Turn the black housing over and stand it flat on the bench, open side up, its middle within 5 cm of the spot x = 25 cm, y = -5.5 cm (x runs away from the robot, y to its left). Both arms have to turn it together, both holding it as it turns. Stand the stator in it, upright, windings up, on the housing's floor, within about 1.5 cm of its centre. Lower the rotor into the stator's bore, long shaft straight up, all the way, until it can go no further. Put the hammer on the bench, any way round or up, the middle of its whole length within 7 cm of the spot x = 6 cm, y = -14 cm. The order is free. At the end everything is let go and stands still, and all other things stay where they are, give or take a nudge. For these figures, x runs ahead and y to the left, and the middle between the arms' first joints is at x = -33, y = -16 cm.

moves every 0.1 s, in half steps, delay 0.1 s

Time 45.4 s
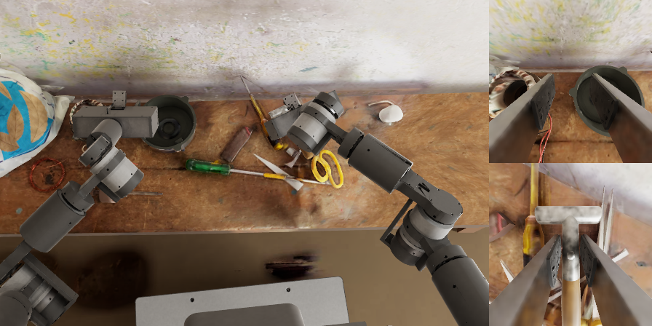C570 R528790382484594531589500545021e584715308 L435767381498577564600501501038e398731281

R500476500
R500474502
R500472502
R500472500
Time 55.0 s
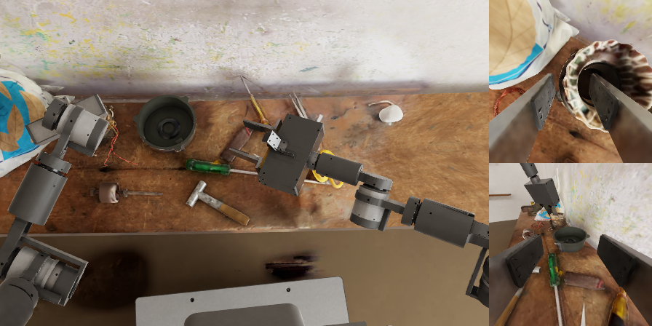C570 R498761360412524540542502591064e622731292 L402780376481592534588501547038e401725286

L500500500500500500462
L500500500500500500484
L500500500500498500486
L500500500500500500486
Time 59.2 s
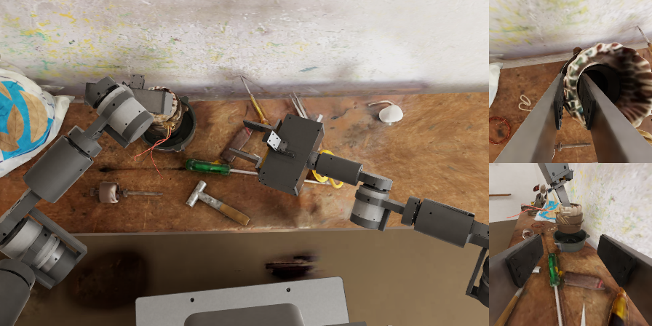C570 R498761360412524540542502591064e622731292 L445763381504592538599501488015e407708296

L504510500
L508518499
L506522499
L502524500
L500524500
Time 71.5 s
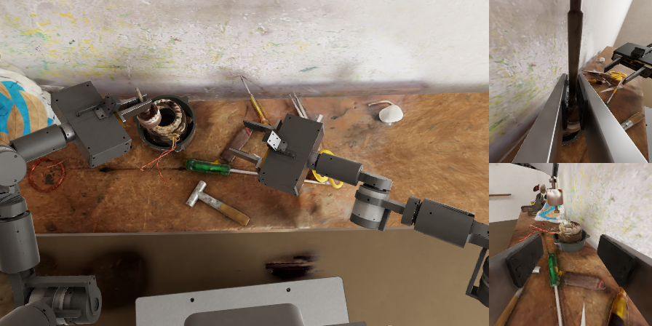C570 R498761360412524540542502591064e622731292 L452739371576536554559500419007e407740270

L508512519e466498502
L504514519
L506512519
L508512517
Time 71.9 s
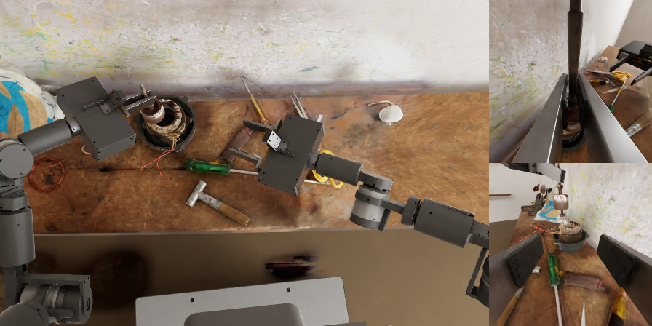C570 R498761360412524540542502591064e622731292 L453742375576536555559500419007e403739271

L508512519498500502494e483492508
L506514517e479492510
L502516516
L505518513
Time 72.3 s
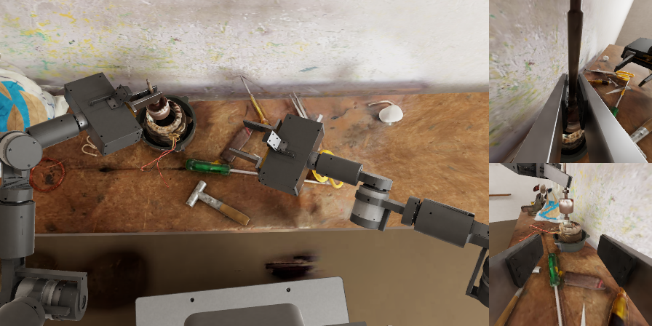C570 R498761360412524540542502591064e622731292 L455746379576537554558499419007e402738273

L505520509498500502494
L503522508
L503522506498500504494e486498503
L504522504e484498502
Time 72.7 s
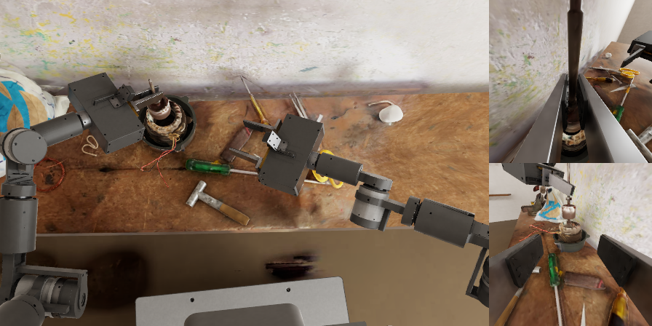C570 R498761360412524540542502591064e622731292 L456750381575539553558499419007e401737274

L501524506498500504494
L504524504
L504522502498500504494
L502522502
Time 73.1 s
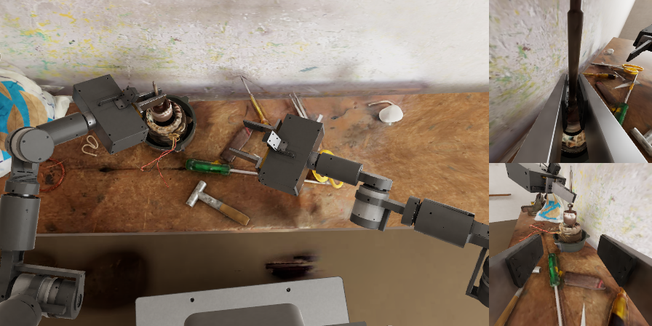C570 R498761360412524540542502591064e622731292 L456755381574542553558499419007e400736274

L500514502
L500512500
L500514498
L498514498e486502497
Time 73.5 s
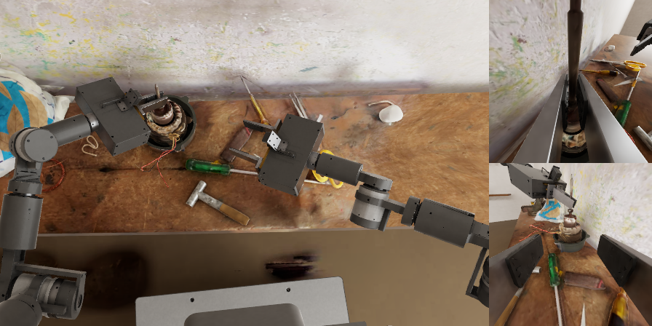C570 R498761360412524540542502591064e622731292 L456759381574543552558499419007e400736274

L498512500e484500496
L498514500
L500512498
L500510498
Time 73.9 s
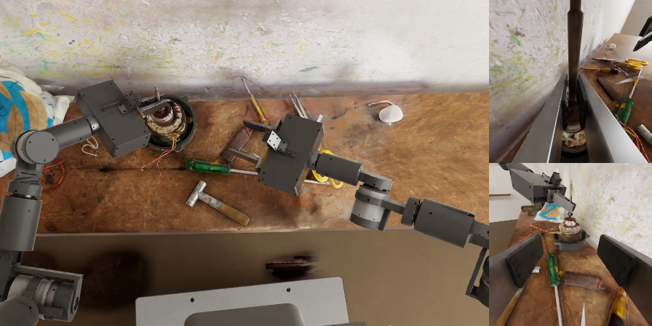C570 R498761360412524540542502591064e622731292 L456761381574543553558499419007e398737274

L500510500
L500508500
L502506500
L502506502
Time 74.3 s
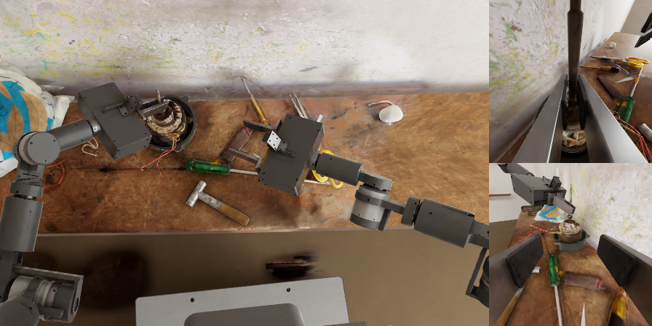C570 R498761360412524540542502591064e622731292 L456763381574543552558499419007e398737273

L502504502
L502502500
L502504500
L502504502
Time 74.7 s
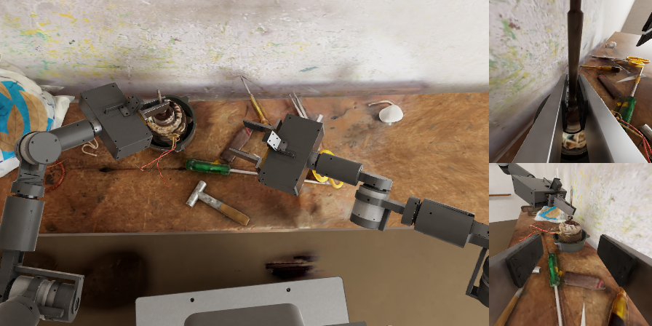C570 R498761360412524540542502591064e622731292 L456764381574543552558499419007e398737273

L500502500502500498494
L500502500e488504495
L498504500502498496494e488504495
L498502500
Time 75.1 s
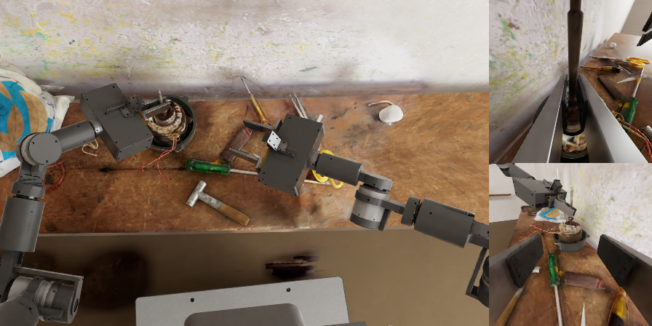C570 R498761360412524540542502591064e622731292 L457764381574541553558500419007e398737273

L500504498
L498504498500500498494
L498504498502500496494
L498504498
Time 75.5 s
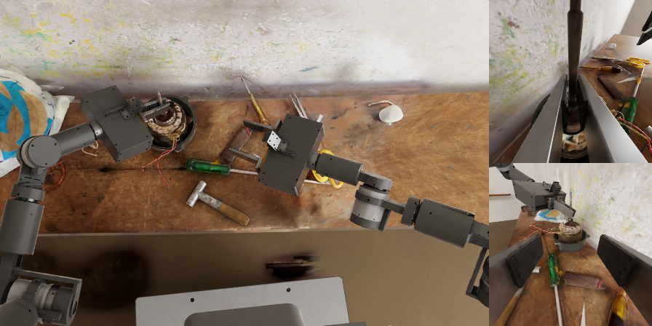C570 R498761360412524540542502591064e622731292 L456765381575539554558500419007e397738272

hold
L498502500
L498502500500500498494
L498504498
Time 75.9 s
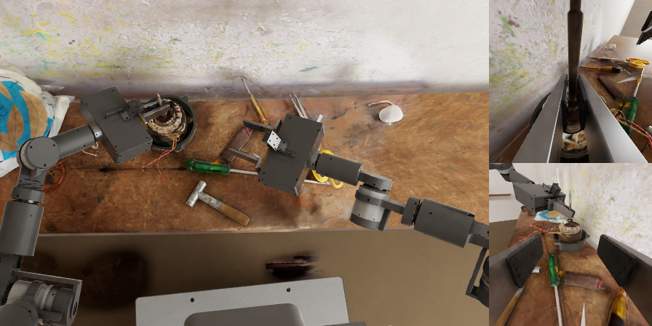C570 R498761360412524540542502591064e622731292 L456766381575538554558500419007e397738272

L498504500502500498494
hold
hold
hold
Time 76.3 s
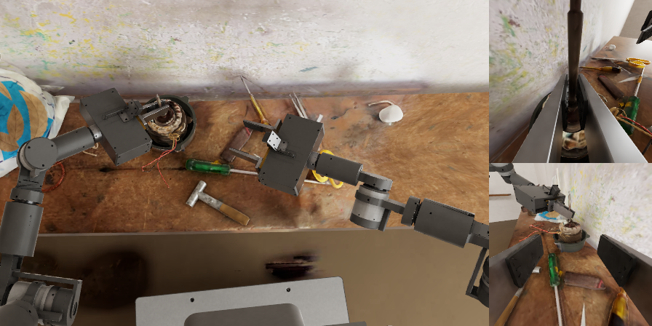C570 R498761360412524540542502591064e622731292 L456766381575537554558500419007e397738271

hold
L500508500
L500518500
L500518500
L500514500
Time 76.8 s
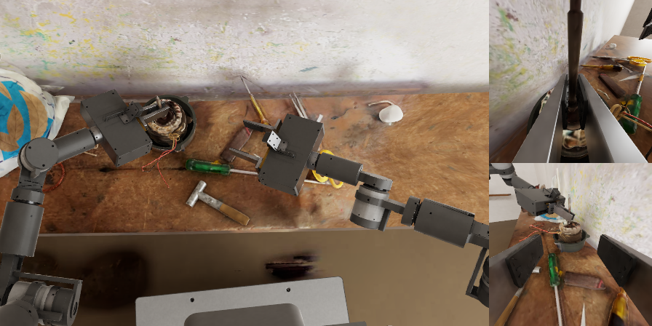C570 R498761360412524540542502591064e622731292 L456769381575537554558500419007e397738271

L500512500
L502508500
L500506500500500500526
L500504498500500500526
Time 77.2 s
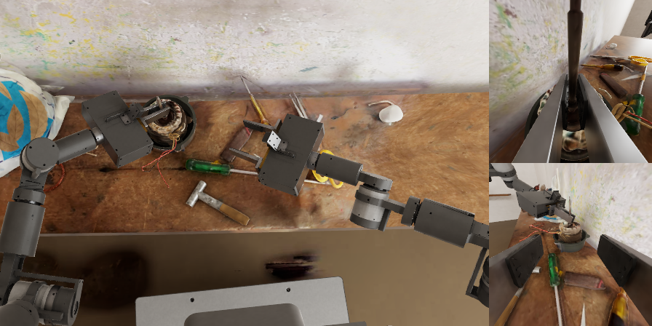C570 R498761360412524540542502591064e622731292 L456770381576536555558500419022e398738271

L500502498498500500511
hold
hold
hold
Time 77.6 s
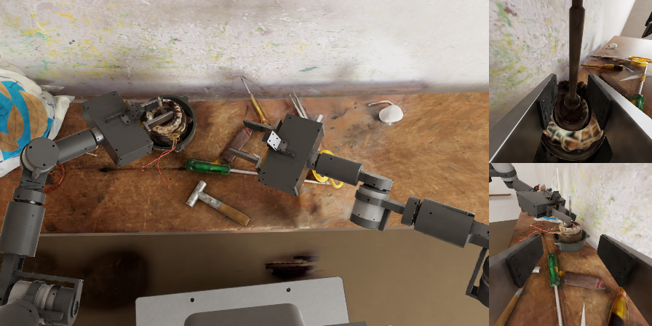C570 R498761360412524540542502591064e622731292 L456770381576536555559499419033e397739271

L492498495
L485494488
L483492486
L483490488
L483488490
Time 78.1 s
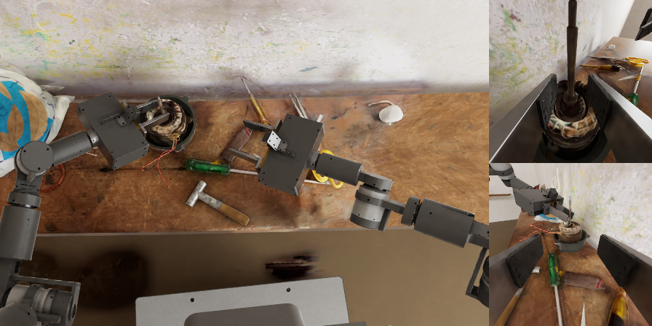C570 R498761360412524540542502591064e622731292 L454768379576536554559499419033e396740269

L485486488
L487484489
L487486491
L487484491
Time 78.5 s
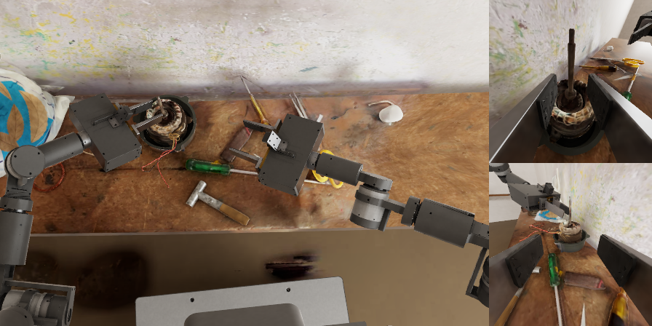C570 R498761360412524540542502591064e622731292 L451764377576536554559499419033e394741267

L485484490
L487484491
L487484491
L487484491
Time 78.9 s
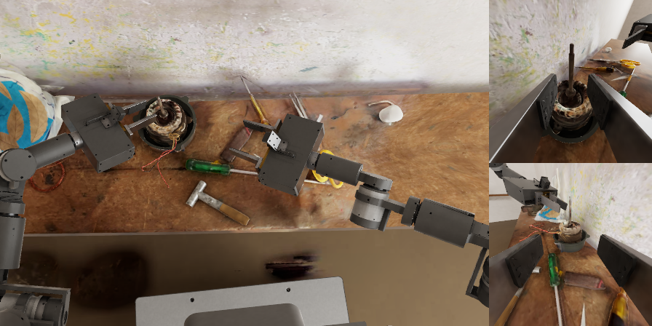C570 R498761360412524540542502591064e622731292 L448760375576536554558499419033e392741266

L487484491
L492492495
hold
hold
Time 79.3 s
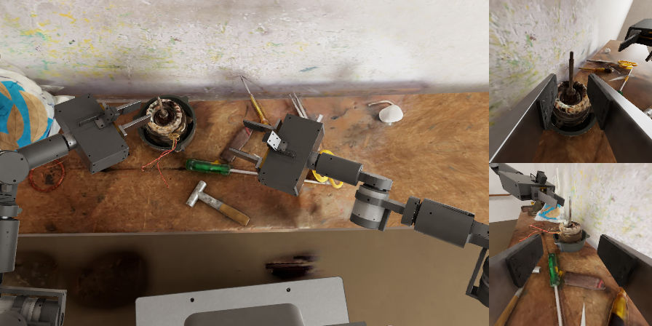C570 R498761360412524540542502591064e622731292 L446758374576536554558499419033e390741265

hold
hold
hold
hold
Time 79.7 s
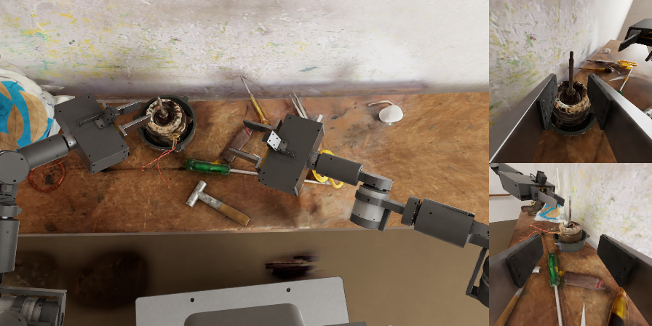C570 R498761360412524540542502591064e622731292 L446758374576536554558499419033e390741265

hold
hold
hold
hold
